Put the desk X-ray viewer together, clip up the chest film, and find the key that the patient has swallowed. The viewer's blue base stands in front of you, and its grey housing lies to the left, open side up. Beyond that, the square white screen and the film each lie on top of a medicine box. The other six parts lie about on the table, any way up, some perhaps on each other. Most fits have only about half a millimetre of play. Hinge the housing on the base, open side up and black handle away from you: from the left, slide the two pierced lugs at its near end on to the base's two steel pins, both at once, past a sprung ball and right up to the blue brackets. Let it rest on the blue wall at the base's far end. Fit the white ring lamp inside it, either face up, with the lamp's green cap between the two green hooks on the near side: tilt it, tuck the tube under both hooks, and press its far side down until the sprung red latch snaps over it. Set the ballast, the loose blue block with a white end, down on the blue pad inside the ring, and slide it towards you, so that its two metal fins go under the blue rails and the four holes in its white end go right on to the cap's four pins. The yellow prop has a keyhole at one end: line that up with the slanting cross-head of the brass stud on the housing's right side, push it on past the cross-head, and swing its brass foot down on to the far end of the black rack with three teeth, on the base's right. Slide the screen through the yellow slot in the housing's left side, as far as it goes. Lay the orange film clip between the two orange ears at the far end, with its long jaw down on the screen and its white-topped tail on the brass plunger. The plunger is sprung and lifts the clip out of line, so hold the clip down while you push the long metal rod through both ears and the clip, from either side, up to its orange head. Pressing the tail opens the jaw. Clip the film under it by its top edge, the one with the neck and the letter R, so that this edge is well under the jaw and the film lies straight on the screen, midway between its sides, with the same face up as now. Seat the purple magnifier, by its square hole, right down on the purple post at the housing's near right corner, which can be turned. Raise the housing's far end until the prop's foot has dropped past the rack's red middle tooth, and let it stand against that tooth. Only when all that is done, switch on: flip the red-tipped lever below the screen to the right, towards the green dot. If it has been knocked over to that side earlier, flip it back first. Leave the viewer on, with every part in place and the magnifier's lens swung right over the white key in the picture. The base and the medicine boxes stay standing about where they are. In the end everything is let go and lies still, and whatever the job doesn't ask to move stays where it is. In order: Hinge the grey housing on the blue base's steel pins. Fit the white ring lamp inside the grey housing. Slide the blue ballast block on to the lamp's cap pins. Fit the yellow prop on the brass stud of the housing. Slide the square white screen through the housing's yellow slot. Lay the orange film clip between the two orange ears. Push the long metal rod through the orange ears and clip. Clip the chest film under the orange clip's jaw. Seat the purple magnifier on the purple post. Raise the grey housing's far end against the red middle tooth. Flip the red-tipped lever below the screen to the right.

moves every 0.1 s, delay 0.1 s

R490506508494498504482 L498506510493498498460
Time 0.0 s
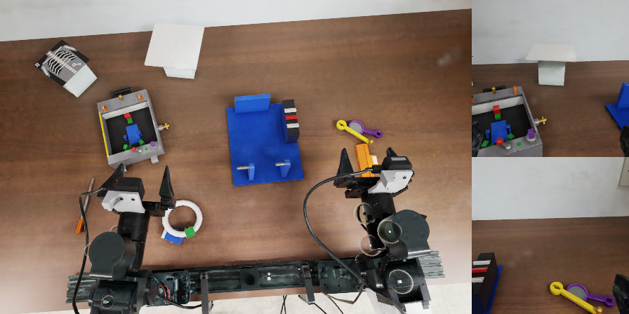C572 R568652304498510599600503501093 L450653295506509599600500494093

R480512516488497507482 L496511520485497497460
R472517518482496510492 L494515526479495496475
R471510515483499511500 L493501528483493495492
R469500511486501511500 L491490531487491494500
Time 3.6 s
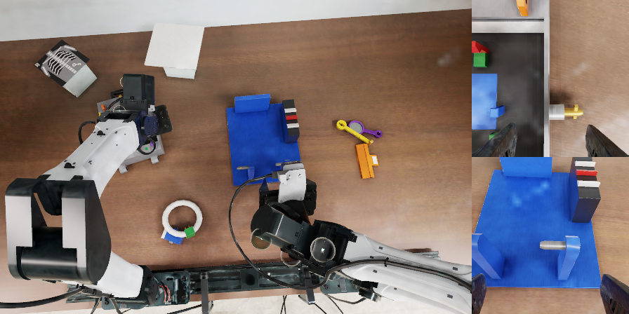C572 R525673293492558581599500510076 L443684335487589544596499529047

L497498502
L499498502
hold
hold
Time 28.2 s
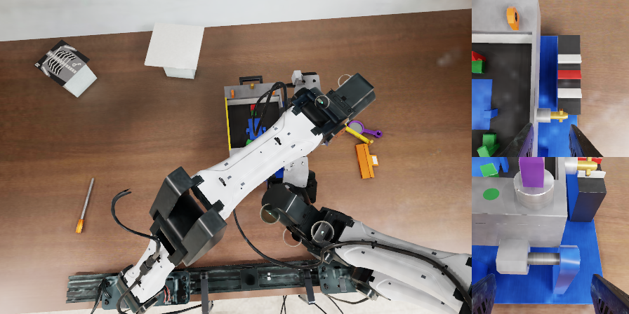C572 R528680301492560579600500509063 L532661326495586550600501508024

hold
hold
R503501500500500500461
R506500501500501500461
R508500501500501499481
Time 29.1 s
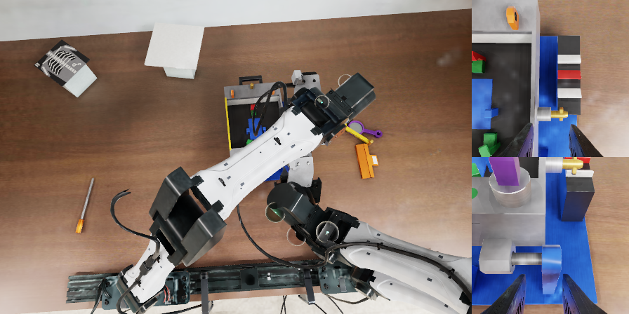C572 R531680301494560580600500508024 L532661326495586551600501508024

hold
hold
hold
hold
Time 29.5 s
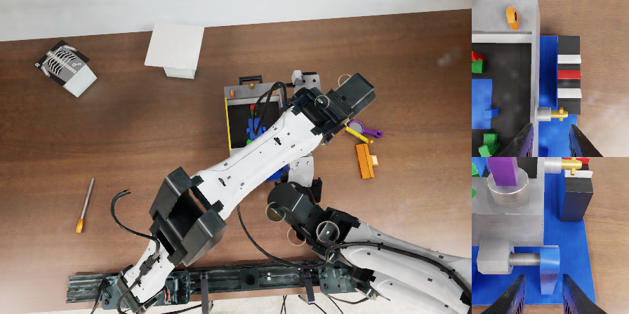C572 R531680301494560580600499508024 L532661326495586551600501508024

hold
R499500500500500500537
R500500500500500500537
R499499500500500501517
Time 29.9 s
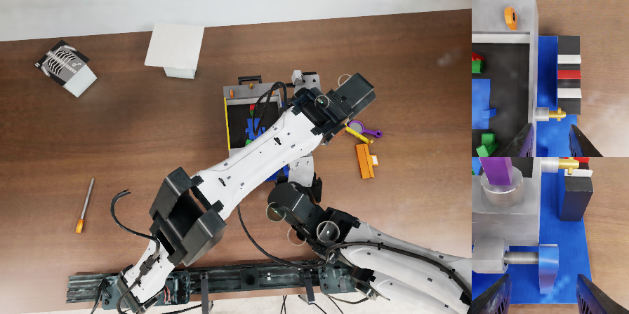C572 R532680301494561579600499508052 L532661326495586551600501508024

R498499501
R498499501
hold
R497500501
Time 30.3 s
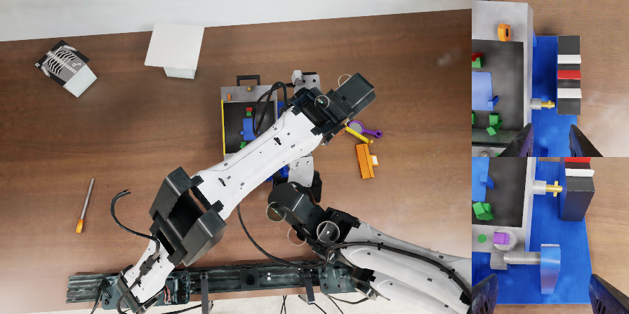C572 R531680301493561579600499509060 L532661326495586551600501508024

R494500501
R491500501
R491500502
R491496503
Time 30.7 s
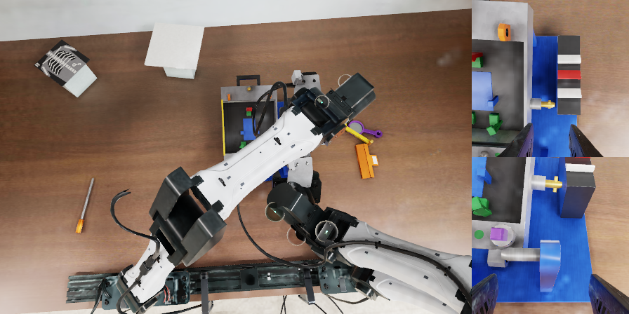C572 R531682301494562579600498509060 L532661326495586551600501508024

R493494503
R494494503
R494494503
R494494503
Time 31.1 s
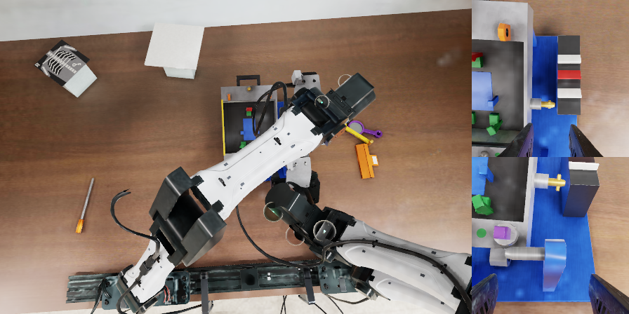C572 R531682301494562578600498509060 L532661326495586551600501508024

R496496503
R498498502
hold
hold
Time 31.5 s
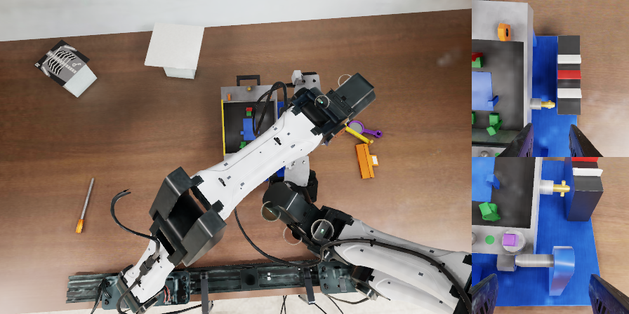C572 R529681302494561579600500508060 L532661326495586551600501508024

hold
hold
hold
R502500500500499500463
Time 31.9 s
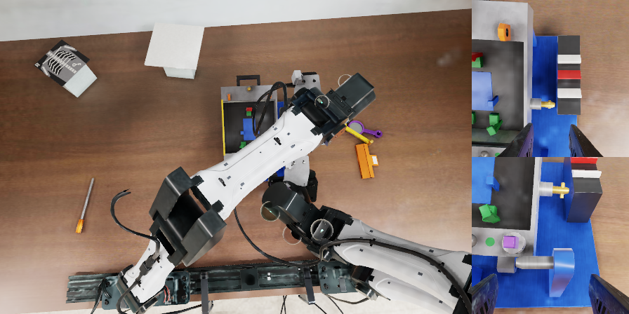C572 R529680302494561579600500508060 L532661326495586551600501508024

R504500500500499500463
R506500499500499500483
R503501498499497501500
R503501498499497501500
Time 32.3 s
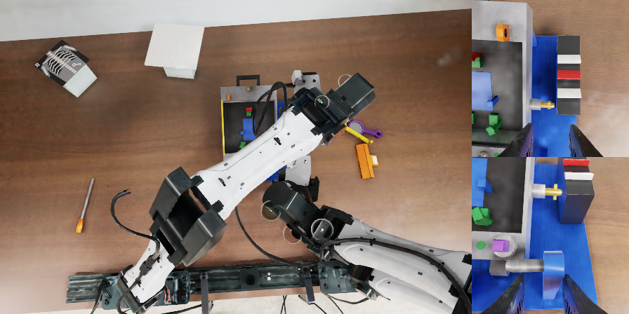C572 R530680302496560580600499506024 L532661326495586551600501508024

R502502497499497501500
R502502497499497501500
R502502497499497501500
R502502497499497501500
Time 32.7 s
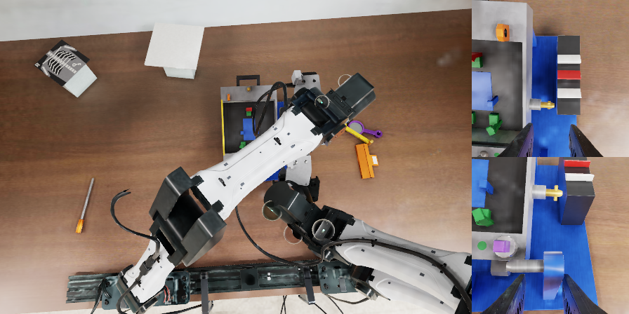C572 R530680302495560580600499507024 L532661326495586551600501508024

R501502497499497500500
R502503497
R502504497
R501504498
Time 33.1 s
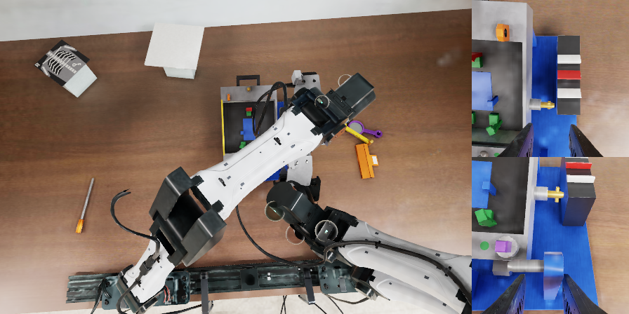C572 R530679302494559580600500508024 L532661326495586551600501508024

R501503498
R501503499
R501502499
R501502499
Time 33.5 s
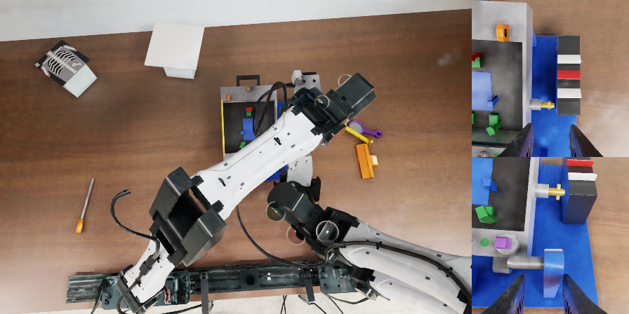C572 R531680302493560580600500509024 L532661326495586551600501508024

hold
hold
R501501500499501500537
R501501500499501500537
R501500500500501500517
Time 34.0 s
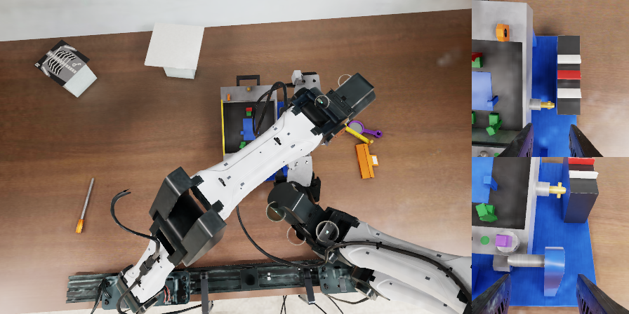C572 R531680302492560579600500510052 L532661326495586551600501508024

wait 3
R498500502
R495500502
R492500502
R493497504
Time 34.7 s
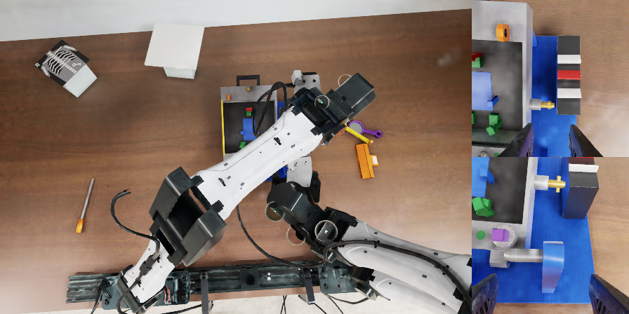C572 R531682301494562578600498509060 L532661326495586551600501508024

R492493504502501502500
R492491505503501502500
R492491505503501502500
R493492504503501502500
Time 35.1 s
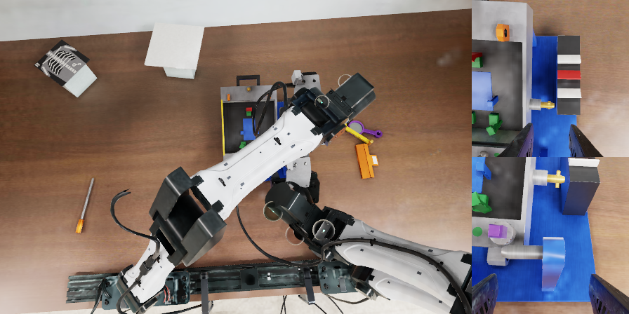C572 R531683301494562578600498509060 L532661326495586551600501508024

R493492504502501502500
R494493504
R497496502
hold
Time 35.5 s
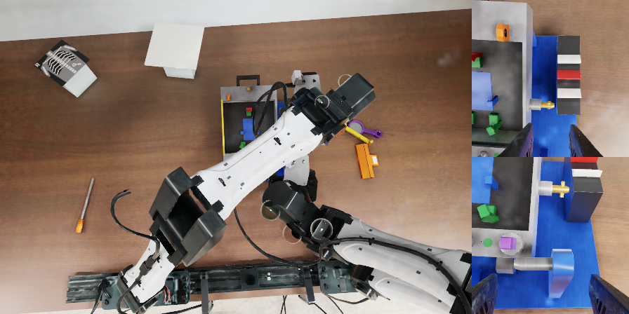C572 R529681302494561579600500508060 L532661326495586551600501508024

hold
hold
R502501500500499499463
R504500500500499500463
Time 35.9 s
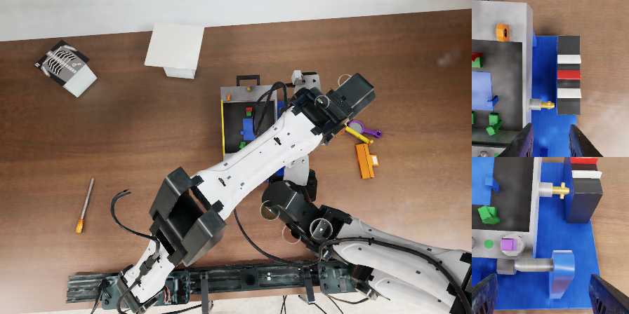C572 R529681302494560579600500507060 L532661326495586551600501508024

R506501500500499500483
R503501499
R502501498499497501500
R502501497499497501500
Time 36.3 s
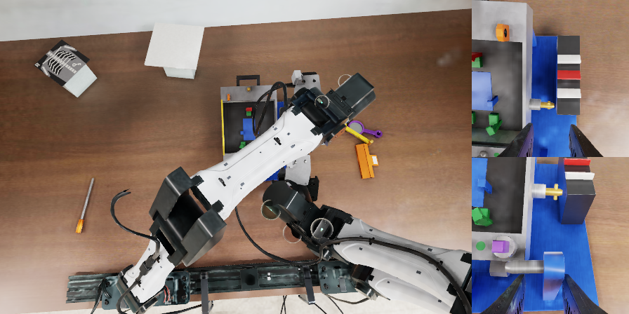C572 R530680303496560580600499506024 L532661326495586551600501508024

R501501498499497501500
R502502498
R502502498
R502502498
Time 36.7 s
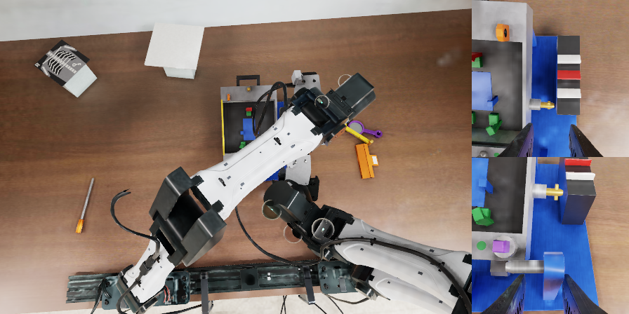C572 R530680303495560580600499507024 L532661326495586551600501508024

R501502498
R502502498
R502503498
R501502499
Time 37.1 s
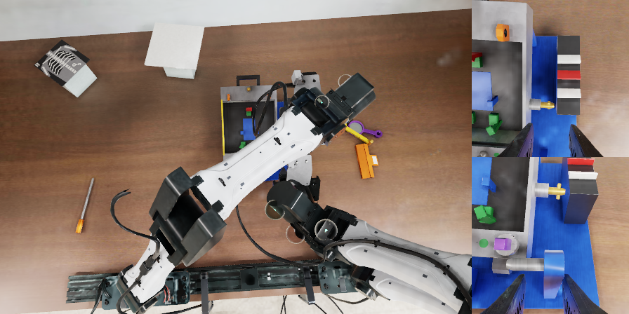C572 R530680302493560579600500509024 L532661326495586551600501508024

hold
hold
hold
R501500500500501500537
R501500500500501500537
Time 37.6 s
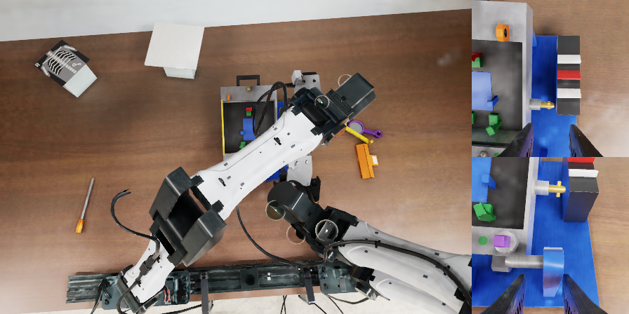C572 R531681302493561579600500509034 L532661326495586551600501508024

R501500501500501500517
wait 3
R497500501
R494501502
R492501502
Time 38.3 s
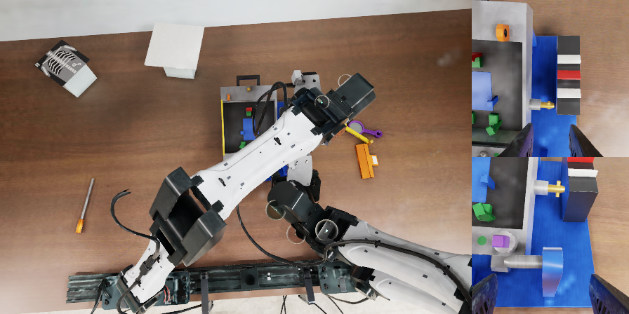C572 R531681302493561579600500509061 L532661326495586551600501508024

R492498503
R491493504503501502500
R491491504503501502500
R492492504503501502500
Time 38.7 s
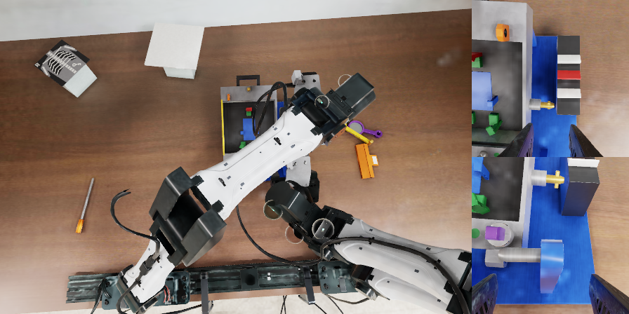C572 R531683302495562578600498508061 L532661326495586551600501508024

R492492504502501502500
R493493503
R494494503
R498498501
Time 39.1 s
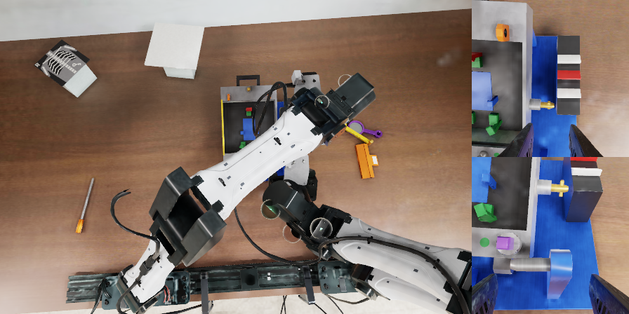C572 R529681303494561579600500508061 L532661326495586551600501508024

hold
hold
hold
R502500500500499500463
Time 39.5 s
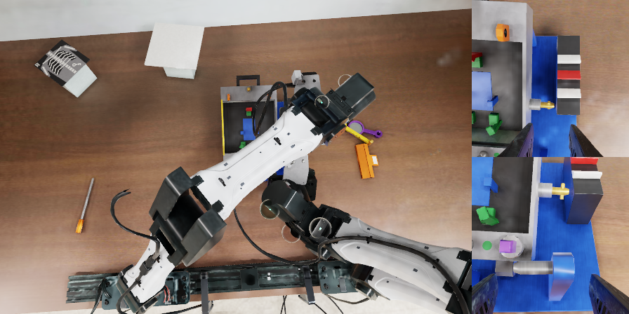C572 R529681303494560580600500507061 L532661326495586551600501508024

R504500500500499500463
R506501500500499500483
R503501499
R502501498499497501500
